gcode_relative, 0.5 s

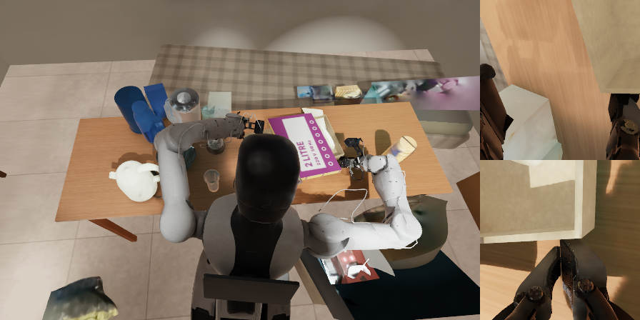R 451 -452 19, 42 44 -79, 32 -89 -33, 0. L 587 63 58, 52 -19 -83, -84 4 -54, 88. Camera -194 46 1203, 46 1 -89, 7 -100 2

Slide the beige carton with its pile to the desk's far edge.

T1 G91 G1 X5.0 Y-2.1 Z0.2 A0.1 B0.0 C-0.7 S0.3
T2 G91 G1 X10.2 Y-3.1 Z0.7 A0.0 B-0.8 C0.2 S87.9
